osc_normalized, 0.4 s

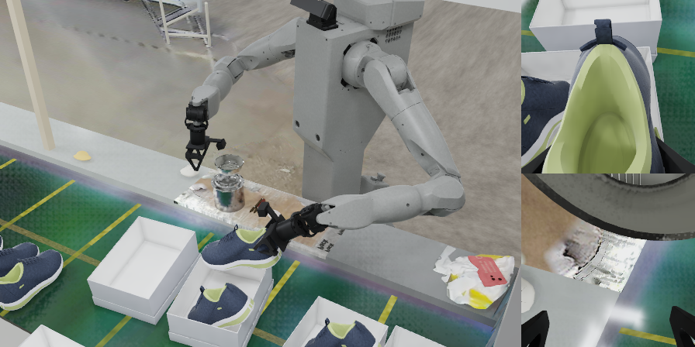R 464 -239 171, 4 2 -100, 68 73 4, 89. L 566 340 239, 49 -60 -63, -79 -61 -3, 64. Camera 1258 1398 1351, -45 -69 -56, -84 55 0

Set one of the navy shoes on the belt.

[0.000, 0.000, 0.000, 0.000, 0.000, 0.000, -0.98, -0.214, -0.180, 0.062, -0.180, -0.154, 0.008, 0.48]
